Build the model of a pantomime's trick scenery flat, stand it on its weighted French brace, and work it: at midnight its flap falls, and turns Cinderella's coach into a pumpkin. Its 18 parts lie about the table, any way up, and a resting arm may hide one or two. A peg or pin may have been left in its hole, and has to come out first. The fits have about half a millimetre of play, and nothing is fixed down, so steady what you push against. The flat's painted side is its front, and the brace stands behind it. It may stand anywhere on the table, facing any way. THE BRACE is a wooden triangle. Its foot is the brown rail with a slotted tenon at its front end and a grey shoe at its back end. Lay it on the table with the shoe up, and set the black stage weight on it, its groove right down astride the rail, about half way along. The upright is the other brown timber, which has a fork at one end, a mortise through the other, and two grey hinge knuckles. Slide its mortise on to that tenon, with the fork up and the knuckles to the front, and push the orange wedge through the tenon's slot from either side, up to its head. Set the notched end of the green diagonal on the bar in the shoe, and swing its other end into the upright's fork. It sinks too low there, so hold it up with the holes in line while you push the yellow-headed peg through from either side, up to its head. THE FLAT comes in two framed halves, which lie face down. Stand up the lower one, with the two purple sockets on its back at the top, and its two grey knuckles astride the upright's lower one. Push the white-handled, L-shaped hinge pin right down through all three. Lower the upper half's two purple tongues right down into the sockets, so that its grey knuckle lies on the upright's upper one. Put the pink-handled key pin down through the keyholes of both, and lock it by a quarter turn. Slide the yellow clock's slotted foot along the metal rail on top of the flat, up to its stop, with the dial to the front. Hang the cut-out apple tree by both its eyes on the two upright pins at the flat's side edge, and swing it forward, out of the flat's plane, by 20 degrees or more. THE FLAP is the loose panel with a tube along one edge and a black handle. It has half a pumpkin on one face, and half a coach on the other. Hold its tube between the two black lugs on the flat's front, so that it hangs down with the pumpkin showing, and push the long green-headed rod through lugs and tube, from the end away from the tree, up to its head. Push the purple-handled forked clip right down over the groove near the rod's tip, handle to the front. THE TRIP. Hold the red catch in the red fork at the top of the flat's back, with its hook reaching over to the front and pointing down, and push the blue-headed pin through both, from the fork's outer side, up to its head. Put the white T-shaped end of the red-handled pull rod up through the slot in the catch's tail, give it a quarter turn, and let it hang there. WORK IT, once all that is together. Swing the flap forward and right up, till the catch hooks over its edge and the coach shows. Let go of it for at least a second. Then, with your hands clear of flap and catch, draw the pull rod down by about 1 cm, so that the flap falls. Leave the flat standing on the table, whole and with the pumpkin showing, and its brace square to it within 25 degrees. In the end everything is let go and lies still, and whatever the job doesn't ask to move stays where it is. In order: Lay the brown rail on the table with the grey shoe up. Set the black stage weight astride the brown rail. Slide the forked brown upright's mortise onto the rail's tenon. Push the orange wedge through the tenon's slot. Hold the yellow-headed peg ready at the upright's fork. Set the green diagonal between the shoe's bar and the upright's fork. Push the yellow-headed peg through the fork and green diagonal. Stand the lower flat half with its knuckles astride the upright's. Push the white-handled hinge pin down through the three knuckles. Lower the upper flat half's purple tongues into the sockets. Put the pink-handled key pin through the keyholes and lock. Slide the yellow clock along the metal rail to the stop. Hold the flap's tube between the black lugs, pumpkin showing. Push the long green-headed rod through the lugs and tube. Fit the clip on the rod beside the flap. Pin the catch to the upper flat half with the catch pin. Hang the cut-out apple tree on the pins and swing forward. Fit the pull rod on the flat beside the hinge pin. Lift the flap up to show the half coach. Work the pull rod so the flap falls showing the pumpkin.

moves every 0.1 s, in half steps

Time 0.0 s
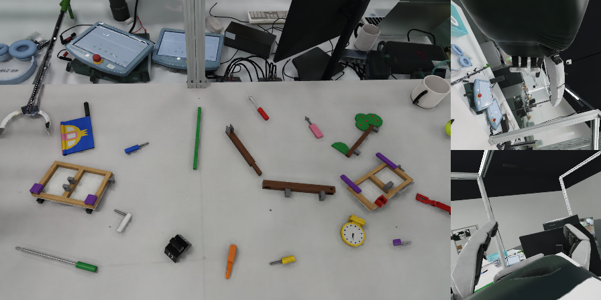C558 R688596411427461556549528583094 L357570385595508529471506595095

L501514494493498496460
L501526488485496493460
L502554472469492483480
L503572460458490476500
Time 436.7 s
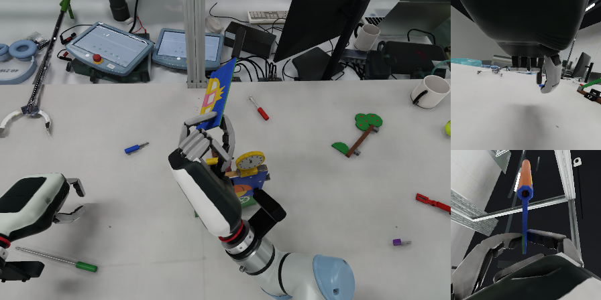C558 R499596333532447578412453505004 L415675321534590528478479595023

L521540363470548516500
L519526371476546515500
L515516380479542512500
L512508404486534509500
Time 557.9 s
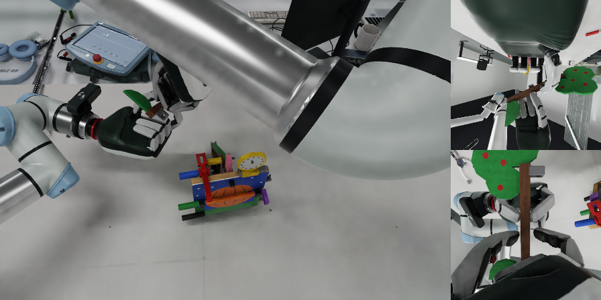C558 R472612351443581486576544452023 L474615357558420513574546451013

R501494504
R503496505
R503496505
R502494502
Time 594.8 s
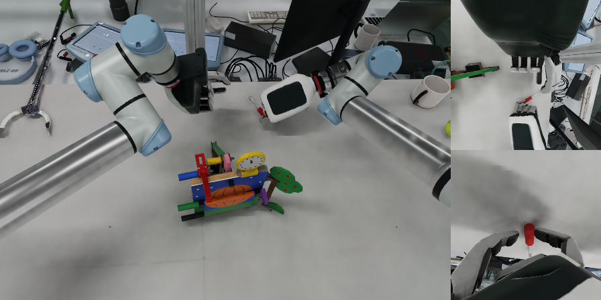C558 R543693410476586545411500453024 L505657409591525533471595509024

R494508499
R494506499
R494508499
R496506499
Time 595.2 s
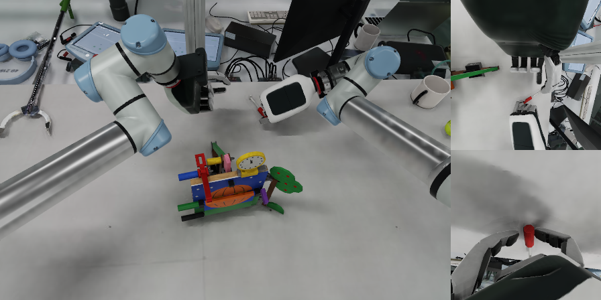C558 R543694410476586545411500453024 L505657409591525533471595509024

R494504499
R497502497
R497502497
R497502497
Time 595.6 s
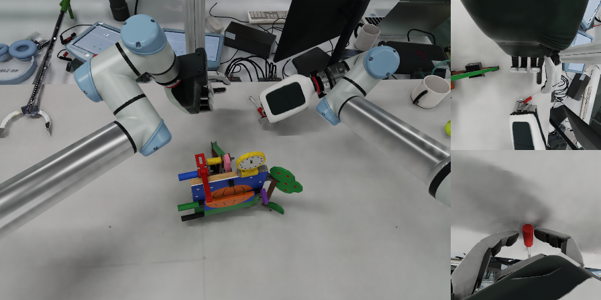C558 R542694410476586545412500453024 L505657409591525533471595509024

R498506498498502500495
R497506497500502500495
R496508499500500500488
R494504501500498500489
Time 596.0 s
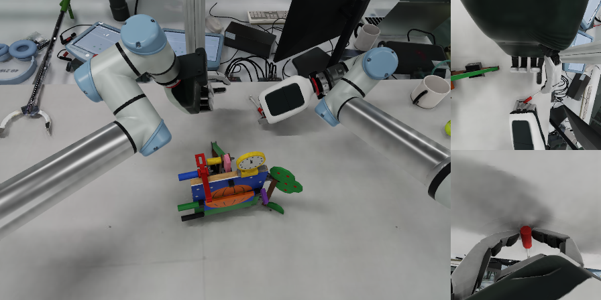C558 R542695410476586545411500454018 L505657409591525533471595509024

R498506500498500500485
R498502500500500498488
R498500500500500500489
R500500500500500500489
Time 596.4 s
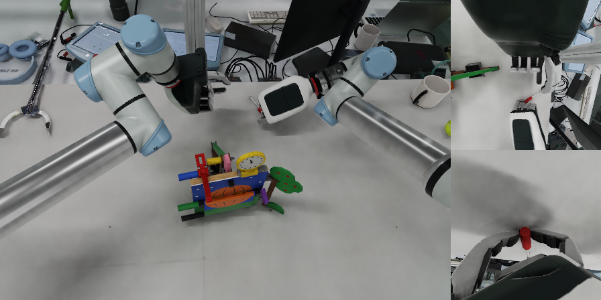C558 R541695410477586545411500454016 L505657409591525533471595509024

hold
hold
hold
hold
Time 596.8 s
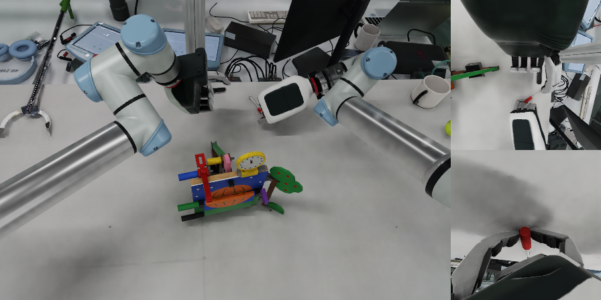C558 R541695410477586545411500454016 L505657409591525533471595509024

hold
R500492500
R500484500
R502468500
R506456501
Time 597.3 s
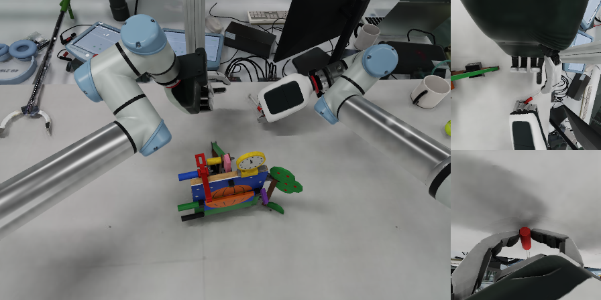C558 R541693410477586545411500454016 L505657409591525533471595509024

R506450501
R505452503
R505464503
R505474503
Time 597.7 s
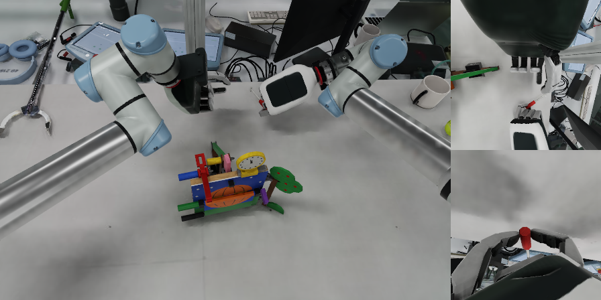C558 R541684410477586545411500454016 L505657409591525533471595509025

R503488503
R503494503
R503498503
R503498503
R503498503
R503498503
R503498503
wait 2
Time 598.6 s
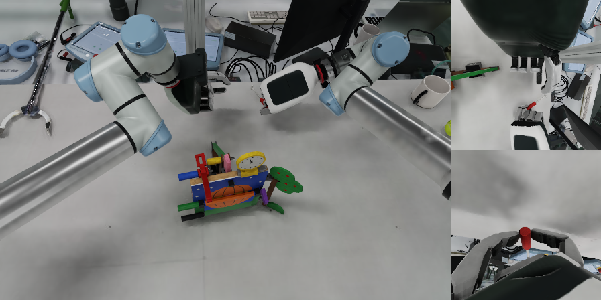C558 R541683410477586545411500454016 L505657409591525533471595509025

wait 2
R492492492491504502490 L496498499494496492500
R481484485485506505490 L495498497487494485500
R458460468465512510490 L493494486474486471500
R443444454452514514490 L489498475463482465500
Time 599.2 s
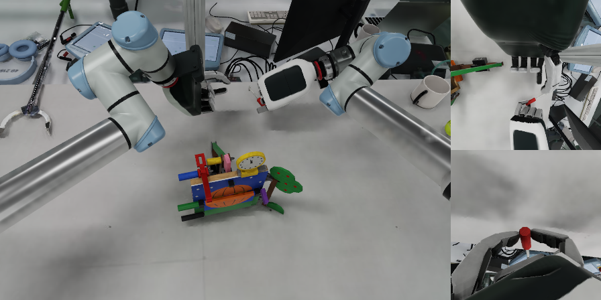C558 R537678406475591533409490459016 L505656408592518536482598497025

R433420433437514516490 L495494458455478463500
R432408427435510516490 L500494445455480465500
R439404425439506515490 L506494428452482469500
R450410429446502512490 L508492420449484470500
